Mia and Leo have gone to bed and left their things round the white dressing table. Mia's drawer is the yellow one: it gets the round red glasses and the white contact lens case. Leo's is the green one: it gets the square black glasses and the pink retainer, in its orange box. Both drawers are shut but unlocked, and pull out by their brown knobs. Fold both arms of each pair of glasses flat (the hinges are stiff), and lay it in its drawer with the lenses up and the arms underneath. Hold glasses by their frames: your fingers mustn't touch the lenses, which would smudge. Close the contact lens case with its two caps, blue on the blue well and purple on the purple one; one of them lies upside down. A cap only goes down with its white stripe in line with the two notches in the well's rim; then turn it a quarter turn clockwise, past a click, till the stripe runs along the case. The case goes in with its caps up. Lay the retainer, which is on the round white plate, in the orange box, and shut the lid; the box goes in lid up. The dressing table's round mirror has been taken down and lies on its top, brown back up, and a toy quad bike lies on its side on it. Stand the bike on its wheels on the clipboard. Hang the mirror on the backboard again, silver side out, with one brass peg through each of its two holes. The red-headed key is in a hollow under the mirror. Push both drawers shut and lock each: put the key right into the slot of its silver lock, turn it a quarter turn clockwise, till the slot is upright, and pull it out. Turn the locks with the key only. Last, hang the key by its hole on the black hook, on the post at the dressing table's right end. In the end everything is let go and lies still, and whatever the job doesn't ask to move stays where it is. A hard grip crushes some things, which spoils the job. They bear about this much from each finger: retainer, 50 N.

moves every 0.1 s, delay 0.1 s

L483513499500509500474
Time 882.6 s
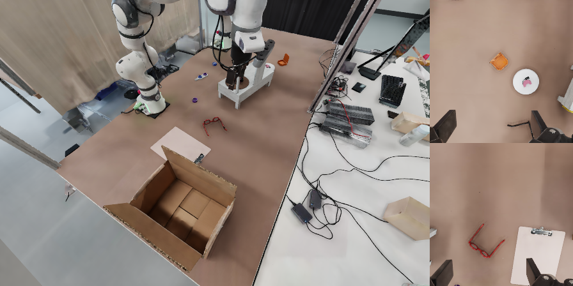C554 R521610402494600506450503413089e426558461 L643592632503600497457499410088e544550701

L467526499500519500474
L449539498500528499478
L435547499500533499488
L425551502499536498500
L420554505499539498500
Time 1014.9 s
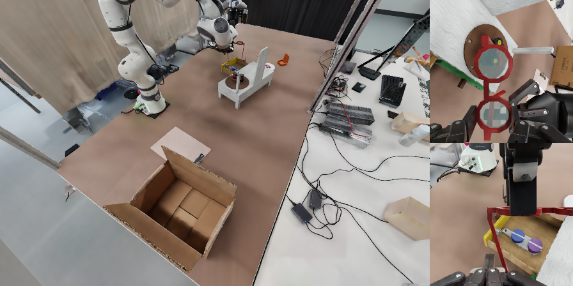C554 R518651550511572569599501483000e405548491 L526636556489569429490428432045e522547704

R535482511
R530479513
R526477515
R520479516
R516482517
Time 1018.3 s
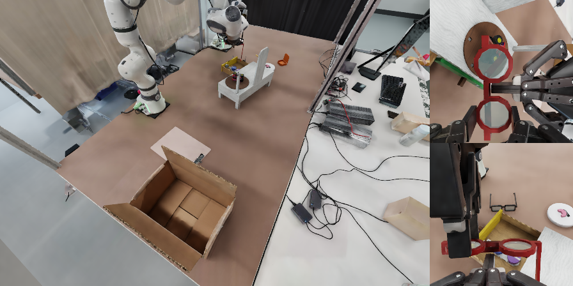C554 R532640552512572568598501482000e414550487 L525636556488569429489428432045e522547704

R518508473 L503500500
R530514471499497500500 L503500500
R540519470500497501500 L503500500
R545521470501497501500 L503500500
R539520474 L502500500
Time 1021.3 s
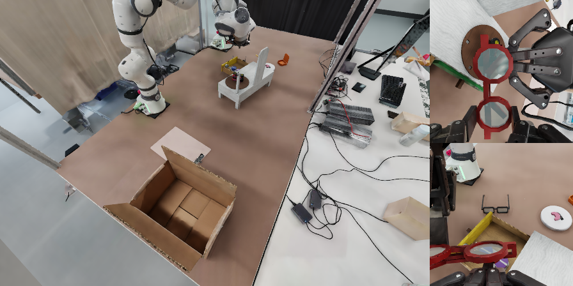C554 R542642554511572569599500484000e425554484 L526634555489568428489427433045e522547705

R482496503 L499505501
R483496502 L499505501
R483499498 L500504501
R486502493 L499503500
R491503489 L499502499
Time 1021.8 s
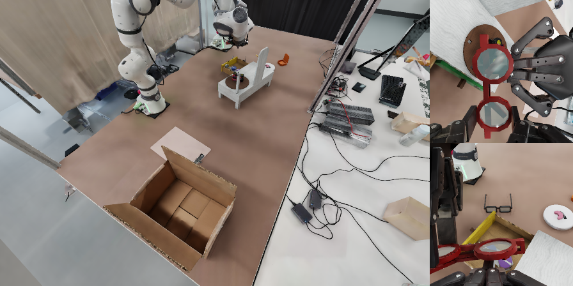C554 R539643555511572568599501483000e422553485 L526635556489569428489427432045e522547704

R495503486
R497500483 L499500498
R499497479 L499499498
R499493474 L499498498
R499490470 L499497498
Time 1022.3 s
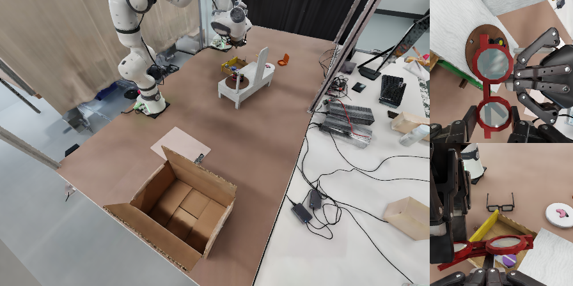C554 R536642554511572568598502483000e419552486 L526636556489569429489428432045e522547704

R499493473 L498497498
R500498476 L498495497
R501504480 L498494497
R501507482 L499495498
R501509483 L499497499
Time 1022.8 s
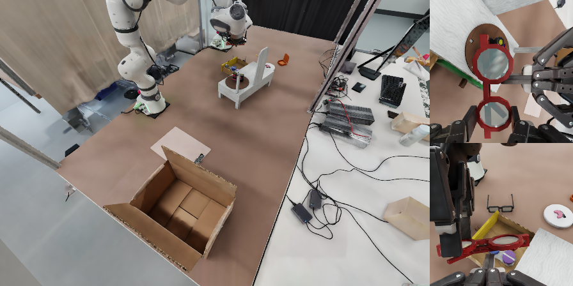C554 R535638551511572568598502483000e417551486 L526636556488569429489428432045e522547704

R502509483
R502507485
R502504490
R501502496
hold
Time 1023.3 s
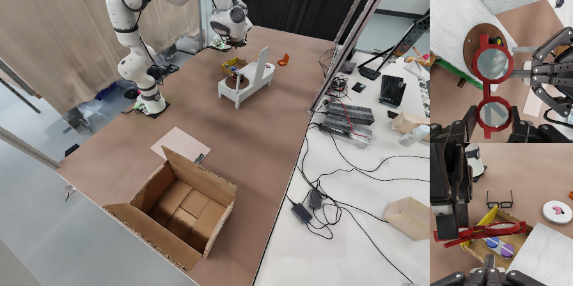C554 R536640546511572568599501483000e417551485 L526636555488569429489428432045e522547704

R501500503
R501500503
R501500503
R501500503
R501500502
R501500502
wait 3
R492501482494499500500
R482501464488498501500
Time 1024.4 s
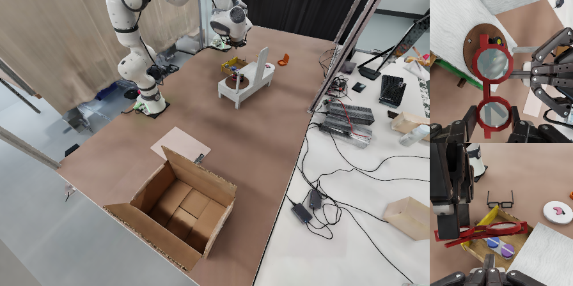C554 R535640546511572568599500484000e416551485 L526636555488569429489428432045e522547704

R471501442481496501500
R461499427477497502500
R454498420474497502500 L506513512507505497490
R450498418473497502500 L512525523513510494490
R449498418472497501500 L519536534518513492490
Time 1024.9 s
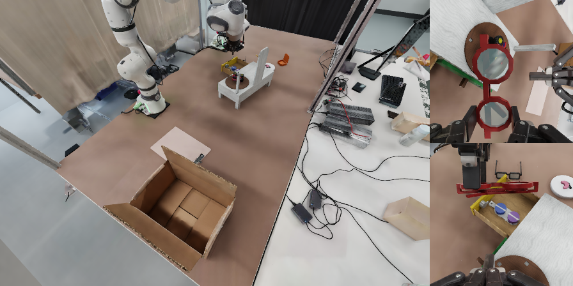C554 R527641527505585552600499491000e409549487 L526637556487572431485430430045e522547704

R449499419472497501500 L522540541520515490490
R449499419472497501500 L521541544520516490490
R449500420473497501500 L519540544520516490490
R453500426475497501500 L518540543520517490490
R457499432477497500500 L518539542520517489490
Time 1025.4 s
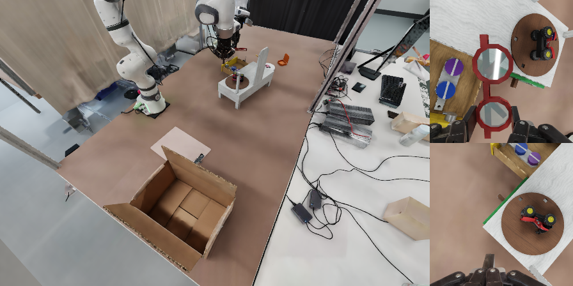C554 R511641499501598522600500497000e394547493 L534654571486589456462454420045e523547704

R464499444481497500500 L519540540520518489490
R469499453484497500500 L519542537520518490490
R478498468489498500500 L518543534520518491490
R485498479493499500500 L517543532520518491490
R490498486496499500500 L513537524517517493490
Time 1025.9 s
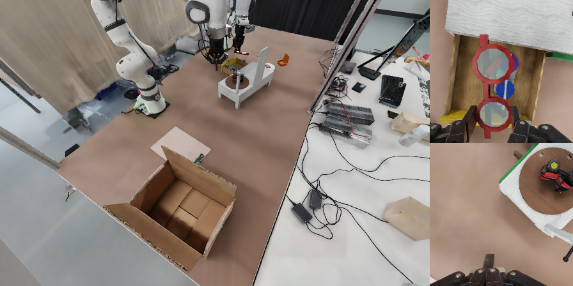C554 R501641483499600503600501500000e386548499 L543669588495599485440485421045e525547701

R493498489497499500500 L510530517514515495490
R494498489497499500500 L505518506508510498490
R495498492 L501509498504507500490
R496499495 L499502494501504501490
R497499498 L498499493500504501490
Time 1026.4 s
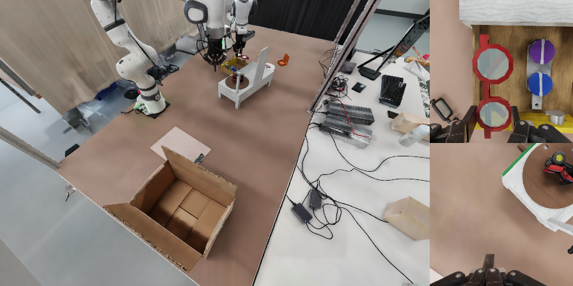C554 R500641481499600501600501501000e384548500 L547678596501600500430501428045e528548696

L498499493500503501490
L498499493500503501490
L498500494
L499501496
L499502498
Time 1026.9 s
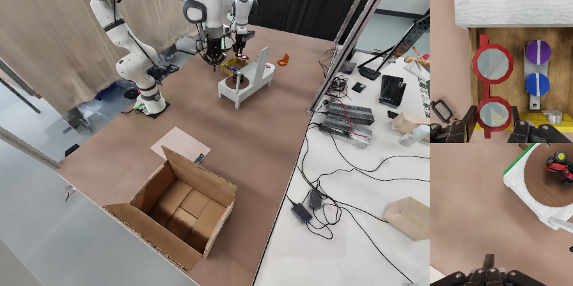C554 R499640480500600500600500501000e383549500 L547678594501600500429500430045e529549695

L499501499
hold
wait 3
L499514501
L499529501
L499541501
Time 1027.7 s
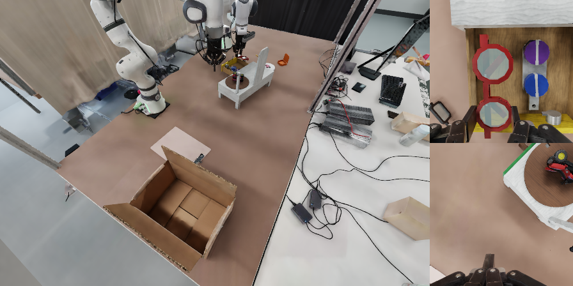C554 R499640480500600500600500501000e383549500 L547678594500600500428500430045e529549694

L500550500
L501546499
L501538499
L501529498
L502522498498498498490
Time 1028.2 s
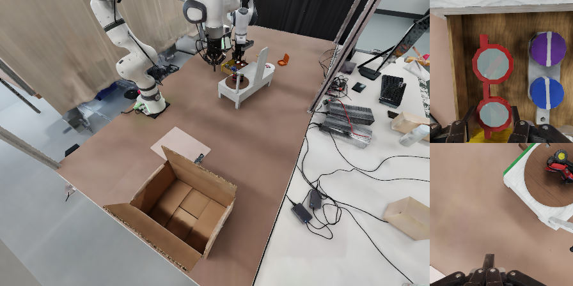C554 R499640480499600500600501501000e383549500 L546694594498600502427500431045e535552685

L502513498498498498490
L502507499498498498490
L502504499497498498490
L502504499498498498490
L502504499498498498490
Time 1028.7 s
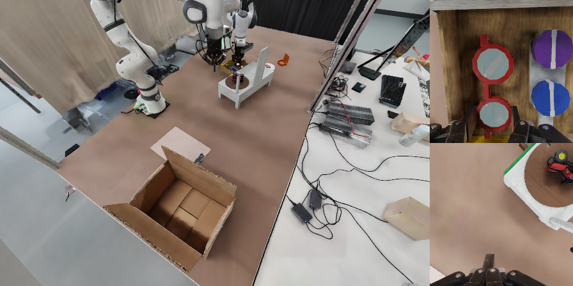C554 R499641480499600500600501501000e383549500 L546697594499600502427500431045e536553682

L502504500498499498490
L501504500
L500504502
L499505503
L497505504
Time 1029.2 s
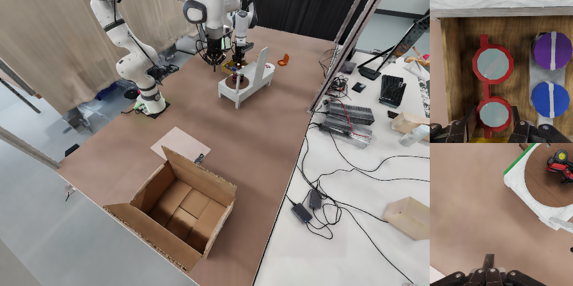C554 R499641480499600500600501501000e383549500 L547697593500600500428500430045e536553682

L497505505
L497505505
L496505505
L496505505
L496505505
L496505505501500501514
L496505505501500501511
L496505505501500501511
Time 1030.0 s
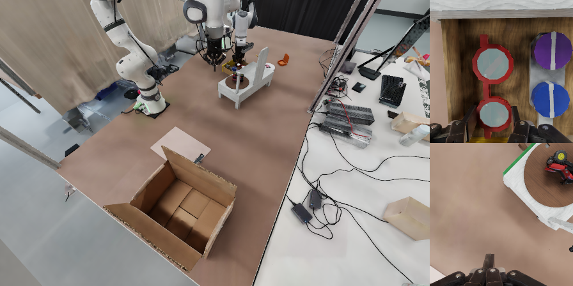C554 R499640480499600500600501501000e383549500 L547697593500600500428500430048e536553682

L497503503
hold
L499496498
L500495498
L500496498
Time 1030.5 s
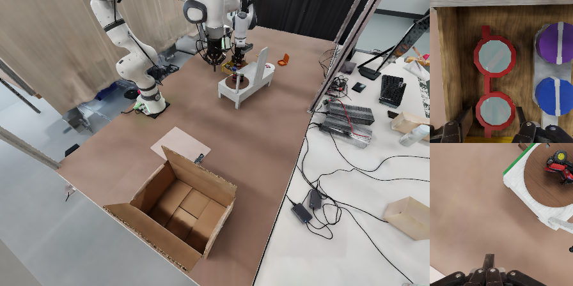C554 R499641480499600500600501501000e383549500 L547699594500600501428500430056e537554681

L500496498
L500496499
L500496499
L500485500
L500474501
L500465503
L500459504
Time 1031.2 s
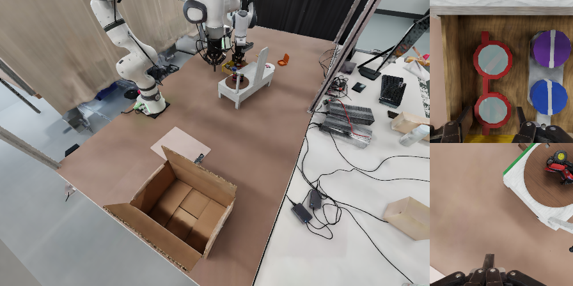C554 R499641480499600500600501501000e383549500 L547695593499600499429499429056e535553683

L493454507501502499485
L487452509501502500485
L466459517502502500489
L448466523
L441489527502502499500
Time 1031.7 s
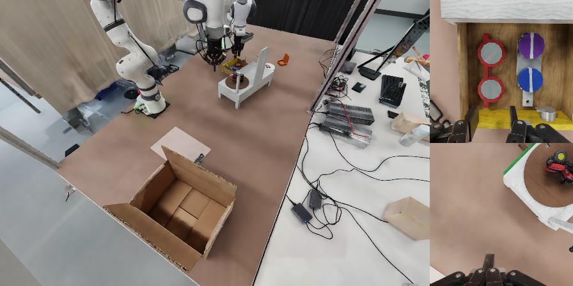C554 R499641480499600500600501501000e383549500 L542679593499600498429498429041e528549694

L442509529
L460524527
L476531520
L491524511
L498517505
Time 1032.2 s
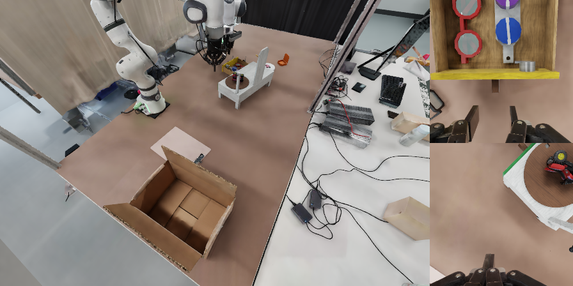C554 R499641480499600500600501501000e383549500 L524680601500600500428500431041e522548700

L500510501
L500507500
L501507500
L501507500
L501506500
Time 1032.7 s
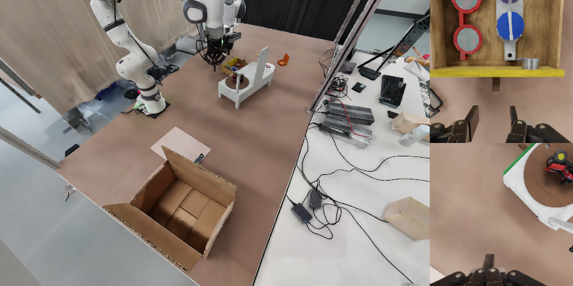C554 R499641480499600500600501501000e383549500 L523683602500600500428500430041e523548700

L501505500
L502503500
L502501499
L502500499
hold
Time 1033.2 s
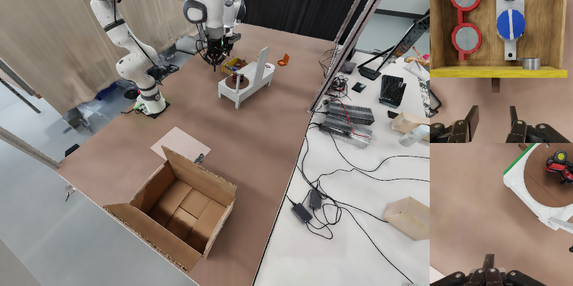C554 R499641480499600500600501501000e383549500 L523684602500600500429500430041e523548698

hold
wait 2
L500515499
L501531499
L501536499
L500536500
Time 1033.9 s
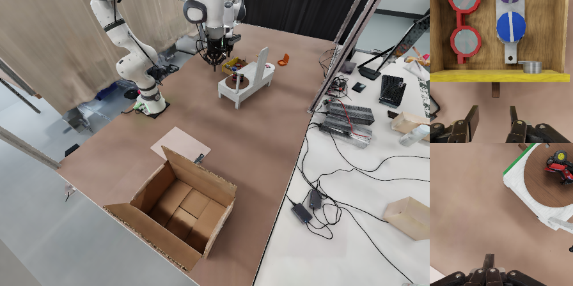C554 R499641480499600500600501501000e383549500 L524686601501600499428500430041e524548697

L503526496
L506516493
L514508485
L522502477
L533501466
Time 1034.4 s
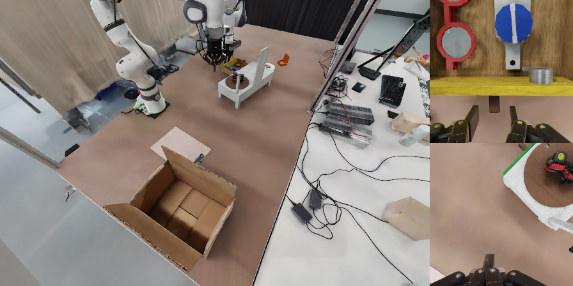C554 R499641480499600500600501501000e383549500 L525696601500600500428500430041e528550688

L541502458
L547503454
L550504451503501501500
L550504452503502501500
L548505453503502501500
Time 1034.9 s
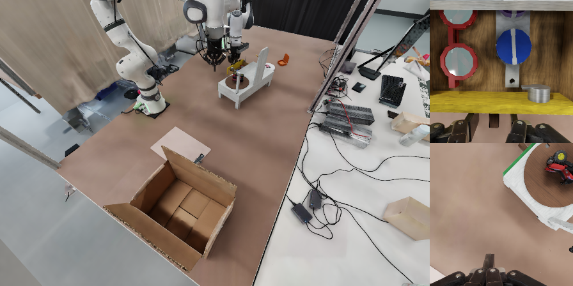C554 R499641480499600500600501501000e383549500 L540695585501600498430499429041e536555679

L540505461503502501500
L532505469503502501500
L525505477503502501500
L520504482503503501500
L514503489503503500500
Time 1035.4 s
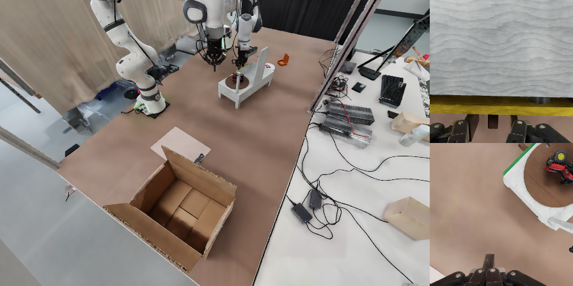C554 R499641480499600500600501501000e383549500 L552696572500600498430498429041e543561670

L510502494503503500500
L506501498503502500500
L505501500503502500500
L505501501503502500500
L505501501502502500500
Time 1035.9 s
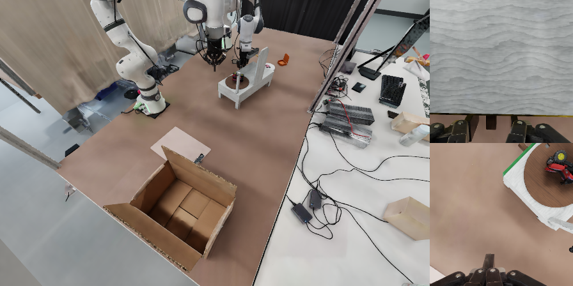C554 R499641480499600500600501501000e383549500 L554696569500600498430499429041e545562668

L504501501
L504501500
L503500500
L502500499
L502500499
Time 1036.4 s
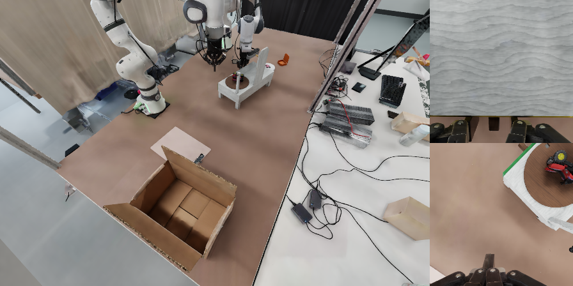C554 R499641480499600500600501501000e383549500 L554696570500600500428500431041e545563668

L502500499
L502500499
L502500499
L502499499
L502499499
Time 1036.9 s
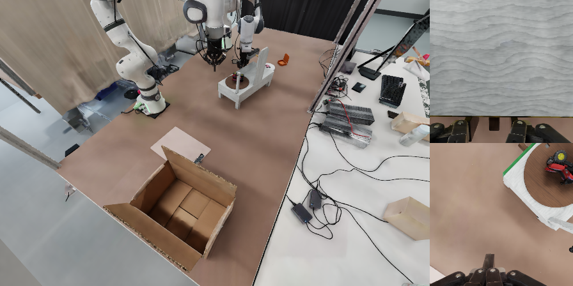C554 R499641480499600500600501501000e383549500 L554697570500600500428500430041e545563668

L502499499
L502499499
R505502507501508499540 L496495504
R509503514502516499540 L490491510
R515506525503527499537 L489485512
R521509534505535499528 L487479514
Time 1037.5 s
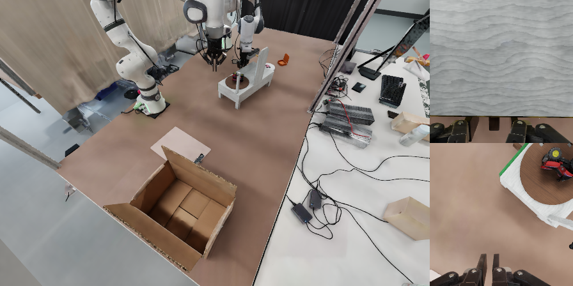C554 R499641481499600500600501495013e383549500 L554697570500600500429500430041e545563668

R525513540505541499519 L485464516
R526516541505545500509 L484453517
R526519540505547501500 L485444523
R525520541505548502500 L486441529501500499500
R523522541504548503500 L493450543502498500500
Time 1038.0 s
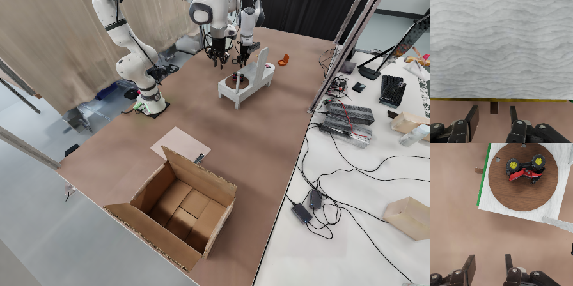C554 R506645497501600505581503441041e389548500 L554684570500600498430498429041e541558674

R522524542503549504500 L500460554503497500500
R520526543503549504500 L509468569503495500500
R518528543502549504500 L516472579503493500500
R516529542501548504500 L520471586502491499500
R514530541499548504500 L522470591502490499500
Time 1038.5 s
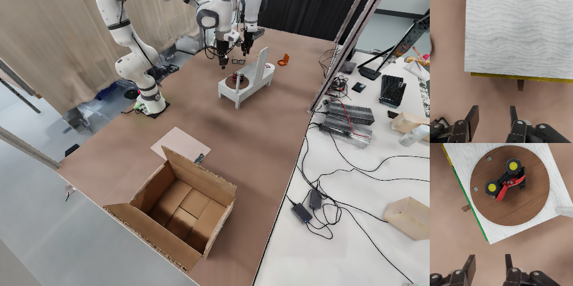C554 R511655513500600508529508405040e398548498 L561669583499600499435498424041e534551690

R512531541498548504500 L522469592502490499500
R511532542498548503500 L520469592502490499500
R510532542498547502500 L517472585501491499500
R509532542498547501500 L513476578501492499500
R507528539499541501500 L507483565501494499500
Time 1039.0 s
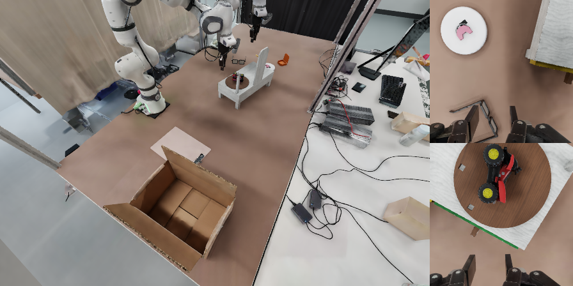C554 R513666528499600502468502405040e410549491 L576656610499600499446499416041e523547709

R506525538499537500500 L501489553502495499500
R505520531500529500500 L494497537502497500500
R505516525500524499500 L489502525
R506510515500515499500e515506499 L487506517
R506504508500508498500 L486508514
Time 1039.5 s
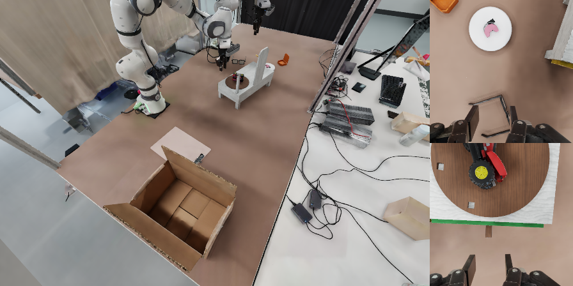C554 R513675539499600500432499427040e422553485 L581650622500600498451498413041e516548719

R506501503500503498500 L486508513
R505498501 L487507512
R505498501 L488505510
R504498501 L492502507
R503499501 L496500504
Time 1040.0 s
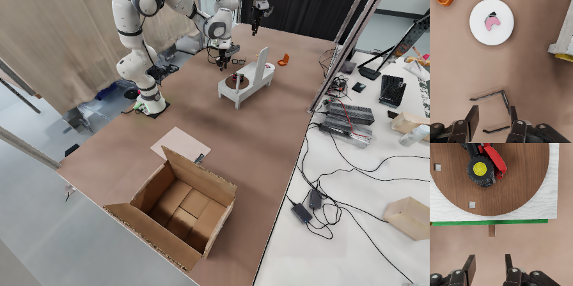C554 R514676540499600500428500431040e424553485 L578652625499600500451500413041e515548720

L499499502
hold
hold
L501501499
L501501498
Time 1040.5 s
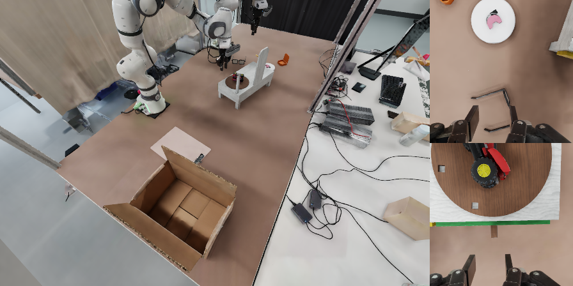C554 R515676541500600500428500430040e424554485 L578652626500600500451500413041e513548722

L501501498
L501501498
L501501498
L501501498
L501501498
R503515495 L501500498
R507531491 L501500498
R508543490 L501499498
R507550492 L501499498
R504546497502500502500 L501499498
R502539501502500502500 L501499498
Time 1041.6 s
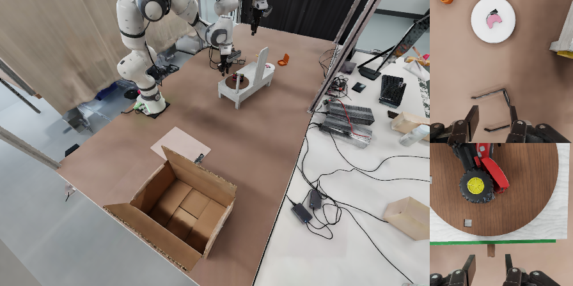C554 R518686536502600498428500430040e430557482 L578652626500600500451500413041e513548721

R500531503
R500526504
R501516504
R501509504
R502503503
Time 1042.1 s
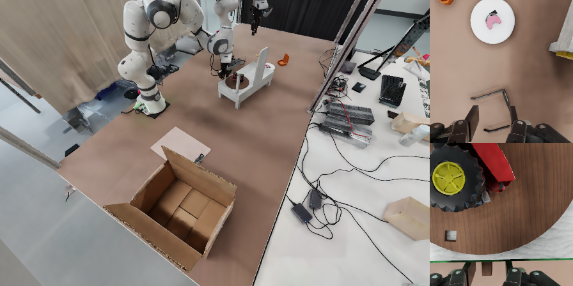C554 R517696536500600499428500430040e438562480 L578652625500600500451500413041e514548721

R502501503
R502500502
R502501502
R501501501501500500460
R501501501501500500460
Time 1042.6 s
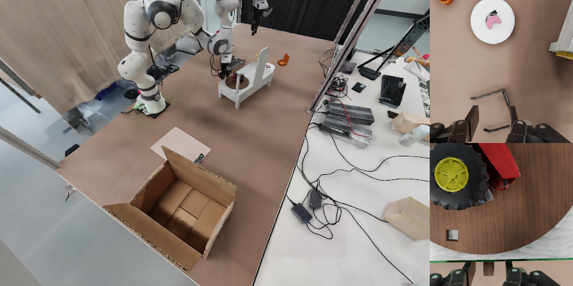C554 R518697536500600500428500430039e438562480 L578652625500600500451500413041e514548721

R500501500500500501463
R500501500500500501473
R500500500500500500483
R499500499500500500488
R499500499500500500487
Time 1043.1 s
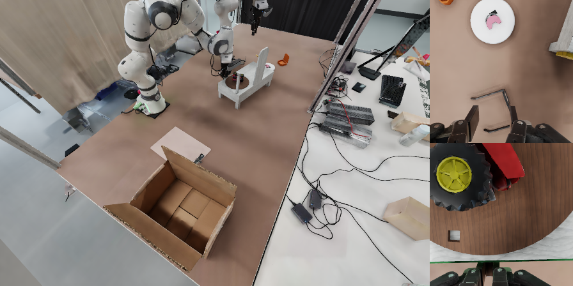C554 R518697537500600500428500430013e439562480 L578652625500600500451500413041e514548721

R499500499500500500487
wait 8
R487500511
R475500524
R462500536
R451500547
R447500551
R447500551
R451500547
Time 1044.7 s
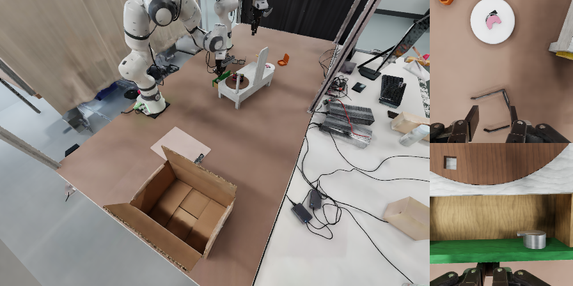C554 R506697549499600498428498430013e436560485 L578652625500600500451500413041e514548721

R454500544
R462500537
R468500531
R479500520
R488500511
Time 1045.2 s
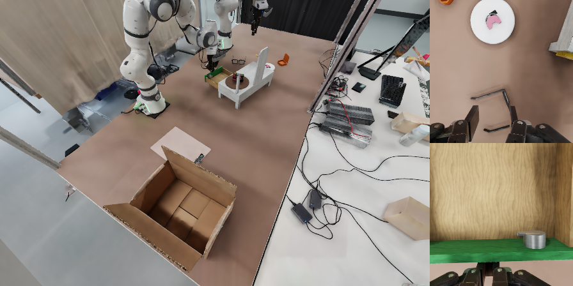C554 R492697563500600498428498430013e434559490 L578652625500600500451500413041e514548721

R493500505
R495500503
R495500503
R495500503
R495500503503500500523
R495500503503500500523
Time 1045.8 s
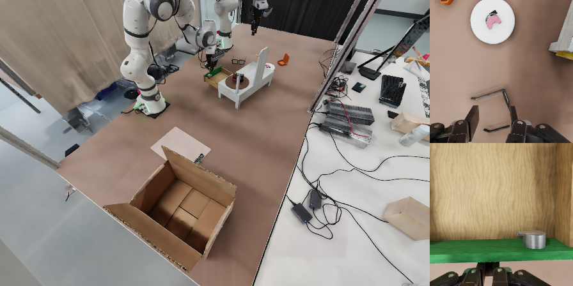C554 R491697564500600498428498430013e433559491 L578652625500600500451500413041e514548721

R495500503503500500523
R494500500501500500514
R494500498501500501505
R495499498
R497498498
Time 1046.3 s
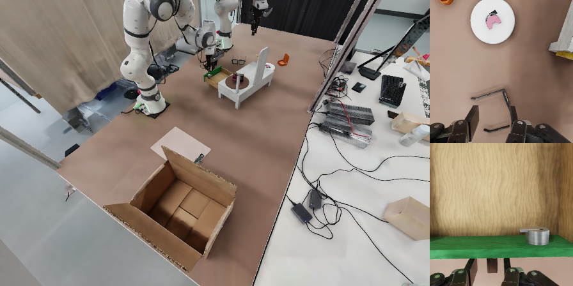C554 R491698566500600500428500430036e433559491 L578652625500600500451500413041e514548721

R499497498
R500497498
R501497498
R501498498
R500498498
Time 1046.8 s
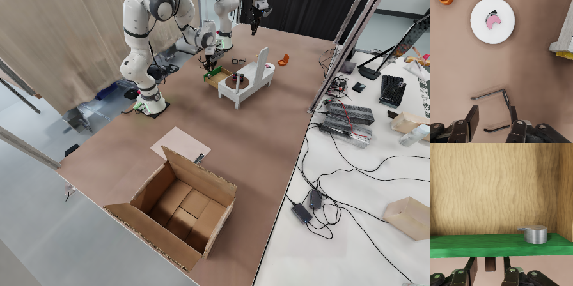C554 R490697566499600501428500430036e433559491 L578652625500600500451500413041e514548721

R500499498
hold
hold
hold
hold
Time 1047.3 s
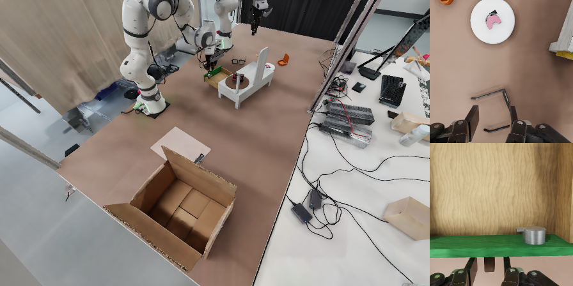C554 R490697565500600501429500430036e432558491 L578652625500600500451500413041e514548720

hold
R495485505 L512519495500495500522
R490470510 L524537489500490500522
R488463511 L538559481500484500518
R488461508497500498500 L548574475501481500509
R498467489495504498500 L552583471501479500500
